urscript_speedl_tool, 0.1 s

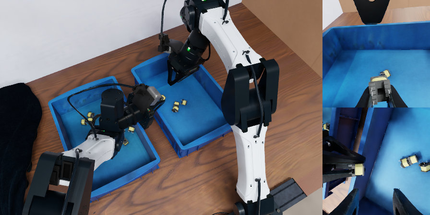R 37 655 511, -40 90 -17, 64 40 66, 30. L -9 714 472, 74 26 62, 61 12 -79, 14. Camera 834, 0 85 53, 100 0 0

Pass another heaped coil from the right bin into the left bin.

speedl(in_tool([-0.016, 0.052, 0.030, -0.23, -0.18, -0.28]), a=5) # right
rq_move(171) # right
speedl(in_tool([-0.035, -0.034, -0.136, 0.09, -0.33, 0.01]), a=5) # left
rq_move(230) # left
